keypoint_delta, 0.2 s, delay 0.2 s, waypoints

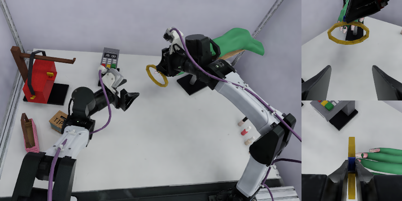R 146 586 592, -59 49 64, 74 1 67, 12. L 39 602 488, 74 -13 66, 67 0 -75, 68. Camera 859, 15 80 58, 98 -18 0

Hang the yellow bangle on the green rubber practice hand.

R510493505509494511492494495 L500500499503499499496501505
